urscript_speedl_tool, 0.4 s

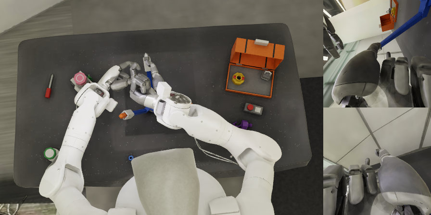R -71 1237 466, -21 -18 96, 94 -32 14, 31, tips -49 -77 196, -45 -114 195, -23 -77 97, -4 -81 91, 15 -88 82. L -88 1400 488, 98 15 9, -16 47 87, 34, tips -46 76 198, -43 119 197, -21 75 100, -1 76 94, 18 83 84. Camera 1538, 0 97 24, 100 0 0

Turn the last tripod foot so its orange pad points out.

speedl(in_tool([-0.049, -0.002, 0.004, 0.01, -0.22, 0.15]), a=5) # right
rq_move(168) # right
set_thumb([0.000, 0.000, 0.000]) # right
set_index([0.000, 0.000, 0.000]) # right
set_middle([0.000, 0.000, 0.000]) # right
set_ring([0.000, 0.000, 0.000]) # right
set_little([0.000, 0.000, 0.000]) # right
speedl(in_tool([0.000, 0.000, 0.000, 0.00, 0.00, 0.00]), a=5) # left
rq_move(163) # left
set_thumb([0.000, 0.000, 0.000]) # left
set_index([0.000, 0.000, 0.000]) # left
set_middle([0.000, 0.000, 0.000]) # left
set_ring([0.000, 0.000, 0.000]) # left
set_little([0.000, 0.000, 0.000]) # left
